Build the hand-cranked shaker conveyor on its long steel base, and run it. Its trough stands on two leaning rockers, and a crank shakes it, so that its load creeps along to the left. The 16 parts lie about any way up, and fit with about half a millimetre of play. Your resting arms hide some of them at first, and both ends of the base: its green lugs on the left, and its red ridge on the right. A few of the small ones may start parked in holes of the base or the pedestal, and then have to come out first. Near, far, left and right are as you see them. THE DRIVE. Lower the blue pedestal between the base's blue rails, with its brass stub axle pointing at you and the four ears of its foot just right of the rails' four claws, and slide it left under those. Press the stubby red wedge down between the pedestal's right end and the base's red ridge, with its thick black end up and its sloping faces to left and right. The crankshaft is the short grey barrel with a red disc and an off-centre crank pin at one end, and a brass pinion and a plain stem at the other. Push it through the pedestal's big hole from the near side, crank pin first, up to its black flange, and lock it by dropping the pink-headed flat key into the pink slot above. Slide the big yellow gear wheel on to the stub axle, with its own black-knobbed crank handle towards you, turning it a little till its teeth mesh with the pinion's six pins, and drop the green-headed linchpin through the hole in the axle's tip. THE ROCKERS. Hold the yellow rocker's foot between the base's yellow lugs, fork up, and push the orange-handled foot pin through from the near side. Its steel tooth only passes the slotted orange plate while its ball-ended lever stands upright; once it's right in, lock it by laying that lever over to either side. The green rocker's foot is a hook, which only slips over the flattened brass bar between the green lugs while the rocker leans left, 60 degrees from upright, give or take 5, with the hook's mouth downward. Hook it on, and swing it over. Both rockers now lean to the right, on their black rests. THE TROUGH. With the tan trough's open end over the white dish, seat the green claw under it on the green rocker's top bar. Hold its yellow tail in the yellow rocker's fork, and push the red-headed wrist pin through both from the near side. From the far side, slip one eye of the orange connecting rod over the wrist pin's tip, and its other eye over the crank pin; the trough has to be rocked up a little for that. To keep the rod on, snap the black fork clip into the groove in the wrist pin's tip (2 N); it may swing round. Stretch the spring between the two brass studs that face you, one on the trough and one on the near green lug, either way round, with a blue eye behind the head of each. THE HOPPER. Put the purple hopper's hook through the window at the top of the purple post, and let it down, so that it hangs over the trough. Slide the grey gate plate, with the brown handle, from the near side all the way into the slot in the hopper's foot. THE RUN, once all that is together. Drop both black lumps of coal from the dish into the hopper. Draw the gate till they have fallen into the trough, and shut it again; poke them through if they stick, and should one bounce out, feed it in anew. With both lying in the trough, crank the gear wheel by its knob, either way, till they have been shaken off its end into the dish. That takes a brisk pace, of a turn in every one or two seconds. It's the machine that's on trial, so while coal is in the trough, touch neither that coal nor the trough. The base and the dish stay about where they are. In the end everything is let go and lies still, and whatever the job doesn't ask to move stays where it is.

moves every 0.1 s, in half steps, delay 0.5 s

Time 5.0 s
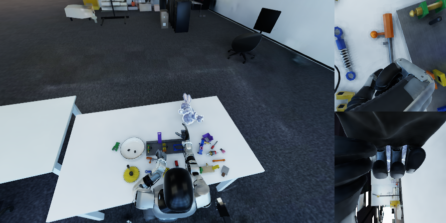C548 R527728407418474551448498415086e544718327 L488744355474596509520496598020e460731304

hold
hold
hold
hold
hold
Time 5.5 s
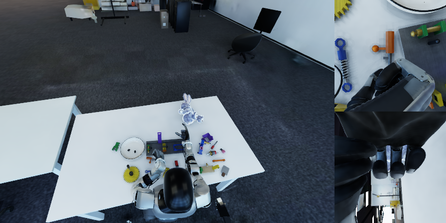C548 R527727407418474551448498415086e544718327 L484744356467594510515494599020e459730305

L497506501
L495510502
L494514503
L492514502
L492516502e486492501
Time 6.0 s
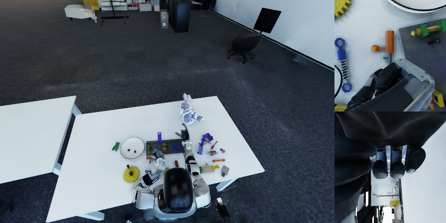C548 R527727407418474551448498415086e544718327 L484744356467594510515495599020e459730305

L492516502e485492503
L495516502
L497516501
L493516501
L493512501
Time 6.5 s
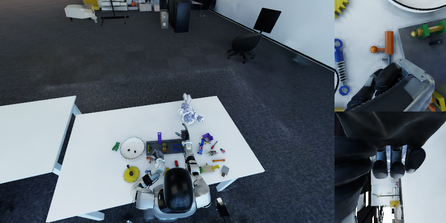C548 R527727407418474551448498415086e544718327 L483747357467594510515495599020e458730304

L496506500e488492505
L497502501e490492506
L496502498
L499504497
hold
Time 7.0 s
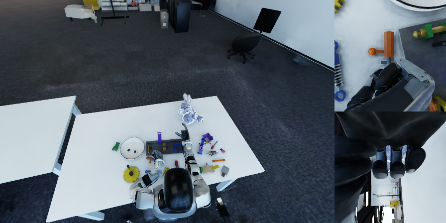C548 R527728407418474551448498415086e544718327 L483750357467594510515495599020e457730304

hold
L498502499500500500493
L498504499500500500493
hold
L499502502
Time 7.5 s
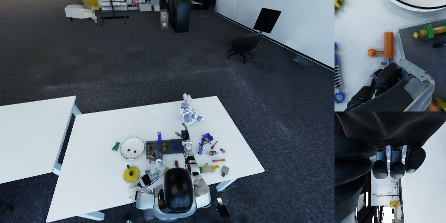C548 R527728407418474551448498415086e544718327 L482750357467594510515495599020e456729305

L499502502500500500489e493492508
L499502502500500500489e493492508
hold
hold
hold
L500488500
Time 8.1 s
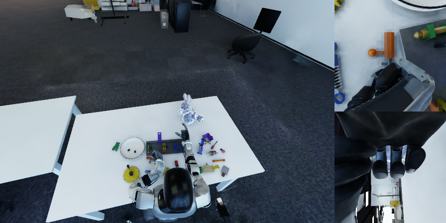C548 R527728407418474551448498415086e544718327 L482750357467594510515495599007e456729305

L501476498
L501454498
L501438503
L501454503
L500476500
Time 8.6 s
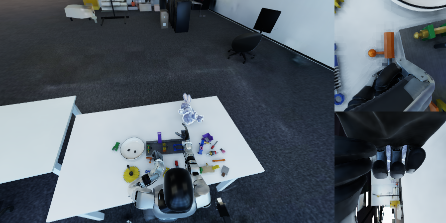C548 R527728407418474551448498415086e544718327 L482750357467594509515496599007e455728306

L500492500
L499494502
L498494504
L498494504
L501494503
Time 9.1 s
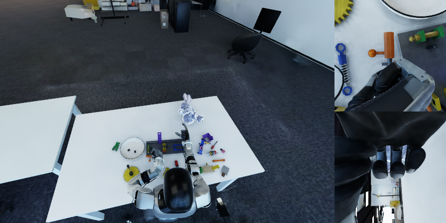C548 R527728407418474551448498415086e544718327 L482743357467594509515496599007e454725309

L501496503
hold
hold
hold
R497466501513496493460 L476478507506488489496
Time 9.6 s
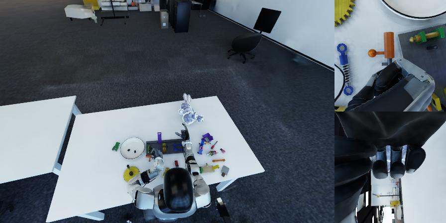C548 R527728407418474551448498415086e544718326 L482742357467594509515496599007e454725309

R496434503526492487460 L450456511512474479497
R493390496544486478469 L421428516519460465497
R491368491554484473489 L406414517525454454497
R484346475564482467495 L410402519527456442497
R478344465566482463500 L424400522528462433497
R470350447569482458500 L459408528521478425497
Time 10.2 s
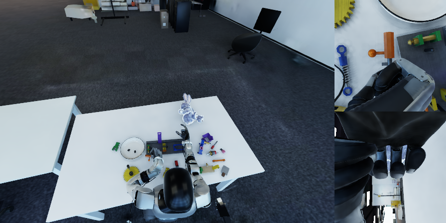C548 R527721407416473546450508414043e545718327 L477737359472595511506490599007e451723308

R465354435570482456500 L486418533517492420497
R458368420571482450500 L523430538505510416497
R452378409571482446500 L545438539499520415497
R449402401570484443500 L569444536489532416497
R447420398570486443500 L579450530484540421497
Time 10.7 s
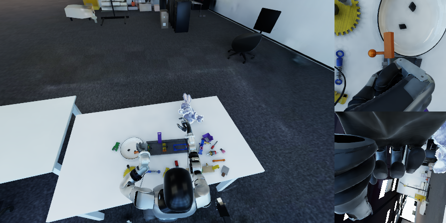C548 R523693402406479526467552421034e548714329 L462719363505597524474478594007e445718308

R448446396568488439500 L591454521475546425497e535472549
R450462397566492438500 L597456515471548429497e537468545
R455484404564496437500 L600458505462548431497
R456498410564498437500 L600462500454550434497
R464518421563500436500 L594470495444546440497
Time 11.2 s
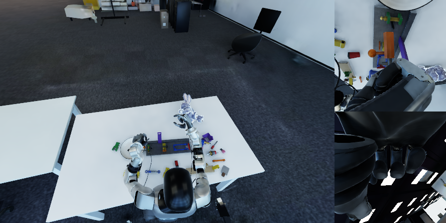C548 R512669383401511508506590458034e553708331 L473703371564574519480492598007e450714317

R469528428561502435500 L589476492438544443497
R478542440561506435500 L576490494430534450497e535462524
R484548450561510435500 L565500497424528456497e529462518
R495556463561514435500 L546520503419516465497
R501560473563516436500 L535534508417508468497
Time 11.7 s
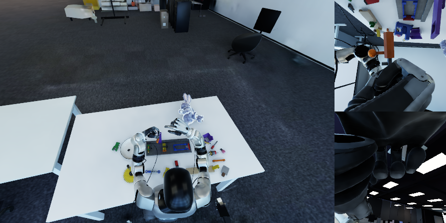C548 R500666360419554521557582509034e558702332 L496692373592528473521522595007e461706327

R512562486562518438500 L518542510427500478497
R517562494562520438500 L506540510439496482497
R527560506562524441500 L498534508454494488497
R532560513564524442500 L497528505464494491497
R538556523562526445500 L501514503478496495497
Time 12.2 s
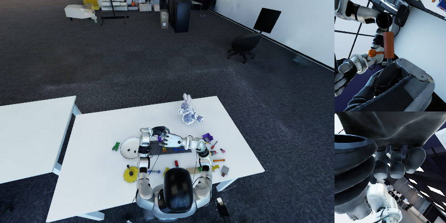C548 R497678350450570551587539532034e561698331 L507694374590484459542555572007e468700331

R540554527561528447500 L505502498490500497497
R537550527552528456500 L506494497
R535550528544526462500 L506492497e491492500
R527548526528522474500 L506492497e491490500
R520546525518520480500 L506494497
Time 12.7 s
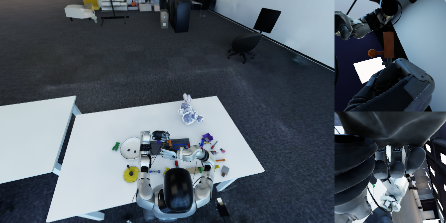C548 R502694349492547588594474522034e563696331 L506703376590464474544573552007e469699332

R513524518509516491500 L506496497
R508506514505510498500
R506496510503506504500
R504494509500506504500
R504494509500506504500
